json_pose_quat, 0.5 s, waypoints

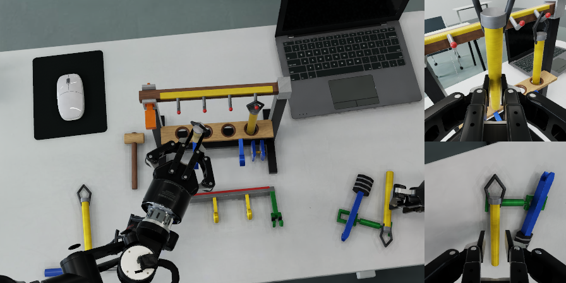R 325 -356 60, 8 26 -96, 28 92 27, 29. L 451 52 226, 88 -43 -20, -47 -87 -15, 16. Camera 93 54 1212, 33 -3 -94, -9 -100 0
{"right": {"position": [0.325, -0.356, 0.060], "rotation": [0.021, 0.145, 0.980, 0.137], "gripper": 0.029}, "left": {"position": [0.451, 0.052, 0.226], "rotation": [0.094, 0.739, -0.236, 0.624], "gripper": 0.016}}

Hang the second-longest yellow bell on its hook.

{"right": {"position": [0.324, -0.356, 0.059], "rotation": [0.023, 0.143, 0.980, 0.137], "gripper": 0.030}, "left": {"position": [0.463, 0.036, 0.225], "rotation": [0.099, 0.739, -0.206, 0.634], "gripper": 0.000}}
